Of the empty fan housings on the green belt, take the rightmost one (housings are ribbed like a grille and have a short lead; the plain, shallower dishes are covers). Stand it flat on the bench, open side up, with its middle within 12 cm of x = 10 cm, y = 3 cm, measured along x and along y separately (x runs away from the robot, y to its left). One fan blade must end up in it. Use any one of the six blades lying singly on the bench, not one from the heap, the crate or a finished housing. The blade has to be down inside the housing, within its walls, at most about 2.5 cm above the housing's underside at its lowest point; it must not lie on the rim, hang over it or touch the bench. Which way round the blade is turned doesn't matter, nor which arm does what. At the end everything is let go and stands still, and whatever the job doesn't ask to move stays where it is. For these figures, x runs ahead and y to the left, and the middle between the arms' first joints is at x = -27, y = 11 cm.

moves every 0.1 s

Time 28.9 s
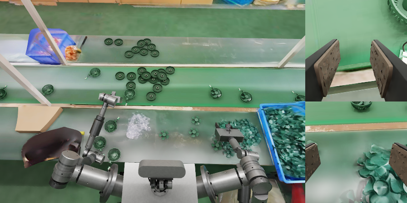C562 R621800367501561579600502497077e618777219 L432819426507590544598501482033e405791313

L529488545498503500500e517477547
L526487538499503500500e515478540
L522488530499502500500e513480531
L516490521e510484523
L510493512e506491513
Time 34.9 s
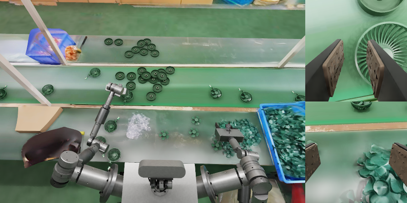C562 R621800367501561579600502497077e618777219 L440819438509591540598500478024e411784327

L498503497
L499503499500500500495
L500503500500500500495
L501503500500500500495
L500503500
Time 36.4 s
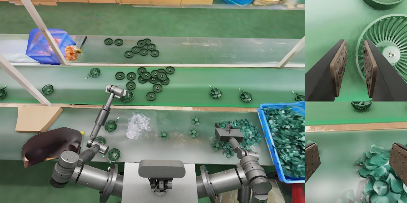C562 R621800367501561579600502497077e618777219 L440823438509591541598500478017e411785325

hold
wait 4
L500501500
L501502499
L501502499
L501501500500500500495
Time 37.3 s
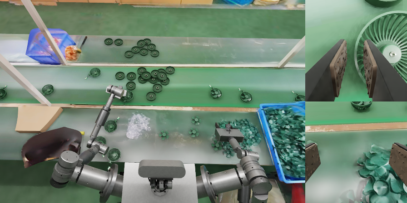C562 R621800367501561579600502497077e618777219 L440824437509591540598500478016e411786324

L500500500500500500495
L500500500500500500495
L500500500500500500495
L500500500500500500495
L500500500500500500495
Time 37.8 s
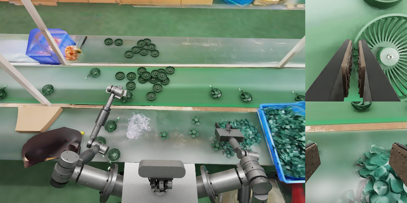C562 R621800367501561579600502497077e618777219 L441824438509591541598500478006e411786324

L500500500500500500495
hold
hold
L500500500500500500507
hold
hold
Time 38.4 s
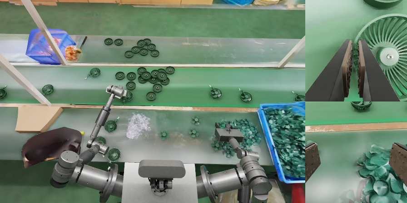C562 R621800367501561579600502497077e618777219 L441823438509591541598500478006e411786324

hold
L500496500
L500492500
L500489500
L500486500
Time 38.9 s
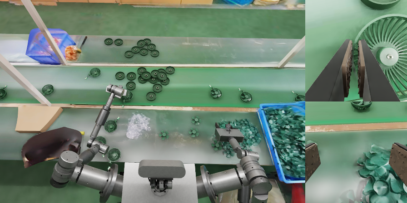C562 R621800367501561579600502497077e618777219 L441821437509591540598500478006e411785325

L500486500
L500486500
L500486501
L500487501
L500493500
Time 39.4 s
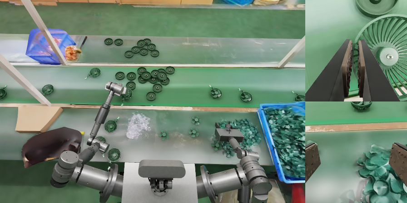C562 R621800367501561579600502497077e618777219 L441814437509591540597500477006e411784328

hold
hold
hold
L508500498e501501499
L531500490500502500500e505501497
L558500477501506501500e510502495
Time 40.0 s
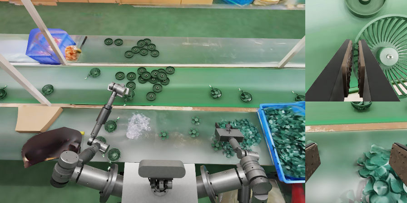C562 R621800367501561579600502497077e618777219 L450813434510591541597501476006e413784327

L580501463501508501500e514503492
L592503450500510500500e517503491
L595505440500511500500e518503491
L589506433500510500500e518502490
L576506434500510500500e517502491
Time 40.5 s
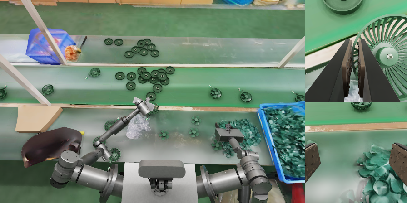C562 R621800367501561579600502497077e618777219 L497815404517591539591501459006e421785323

L557506445499508500500e514501492
L533504465499505500500e509501495
L512501486e503501498
L501500498
hold
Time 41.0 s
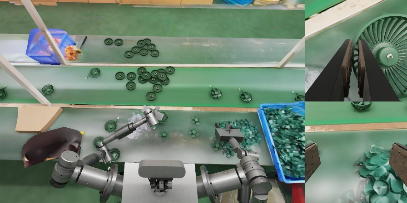C562 R621800367501561579600502497077e618777219 L510816392519591537588500453006e425785320

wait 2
L500506500
L501512500
L500513499
L500512499
L500507500e493499504
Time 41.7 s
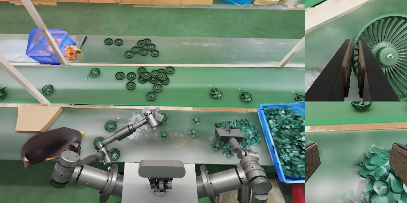C562 R621800367501561579600502497077e618777219 L510821391519591537589500454006e424786319

L499505500e492498506
L499505501
L500504500
L500503500
L500502500500500500515
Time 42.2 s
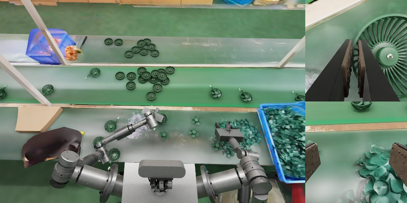C562 R621800367501561579600502497077e618777219 L510823391520591537589500453011e422786320

L500501500500500500515
hold
hold
hold
hold
L500494500500500500520
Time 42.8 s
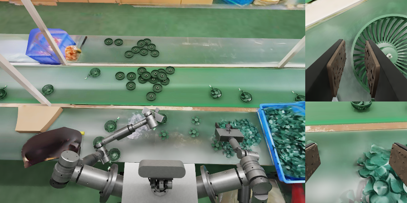C562 R621800367501561579600502497077e618777219 L510823391519591537589500453028e422786320

L500488500500500500520
L500486500500500500540
L500486500500500500538
L500486500500500500519e498494510
L500486500e498494510
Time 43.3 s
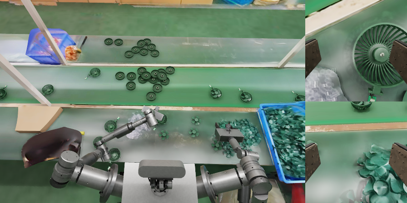C562 R621800367501561579600502497077e618777219 L510816391519591537589500454078e422784323

L500492501
L500498501
hold
hold
L504501495499501500500e502498502
L514504482494502501500e507493508
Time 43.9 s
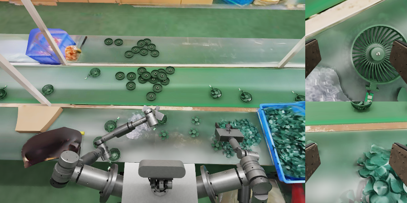C562 R621800367501561579600502497077e618777219 L511815389520592535588499453078e424782326

L524507467488502503500e515486516
L527507456485503505500e521480521
L524505450485503508500e523477522
L517503451485502510500e524474521
L510500457487502510500e522476518
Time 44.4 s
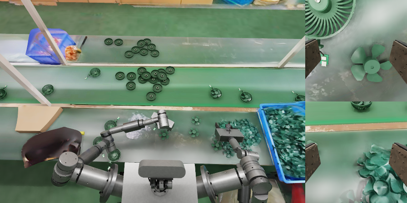C562 R621800367501561579600502497077e618777219 L522819367509599509587497451078e433773335

L504498467491501509500e518480513
L501497481495500506500e511487508
L501498494498500502500e505495503
hold
hold
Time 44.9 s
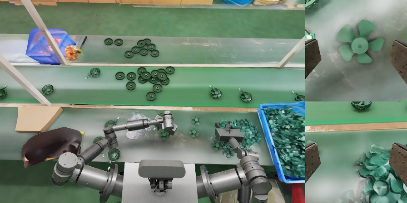C562 R621800367501561579600502497077e618777219 L523818358500600500587500451078e438767338

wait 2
L501508498500501500500e500502498
L502522493500503500500e498507494
L501524492500503500500e498508493
L500512496e499504496
L500502499
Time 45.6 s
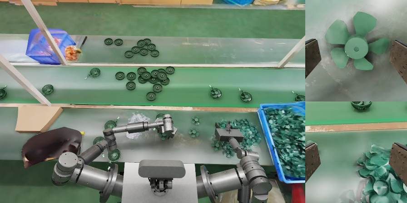C562 R621800367501561579600502497077e618777219 L523826355500600500586500448078e437770336

hold
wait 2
L501502500
L501504499
L500506499
L500508500
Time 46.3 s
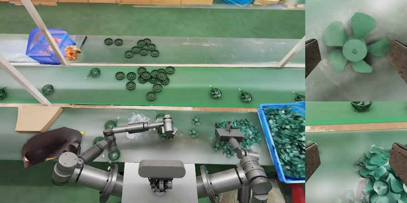C562 R621800367501561579600502497077e618777219 L523827355500600500586500448078e437770336

L500505500500500500495
L500501500500500500495e499496504
L500500500500501500494e499496504
L500499501500500500494
L500500500500500500494
